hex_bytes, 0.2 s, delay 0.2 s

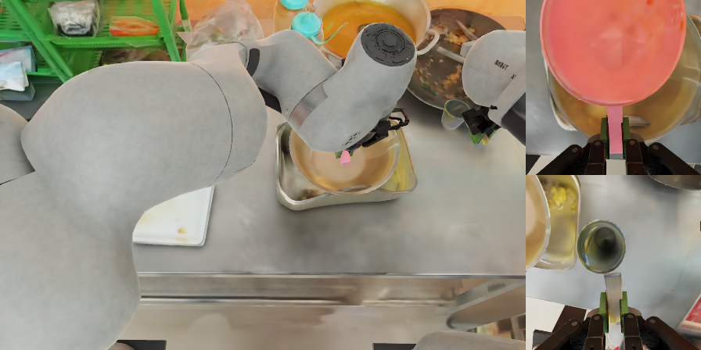R 392 708 423, 0 100 0, 96 0 29, 16. L 142 748 414, -1 99 13, 100 -1 9, 16. Camera 924, -2 90 43, 100 2 0

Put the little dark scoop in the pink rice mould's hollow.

804801800800800800FFF8007F18258018007F5FF7
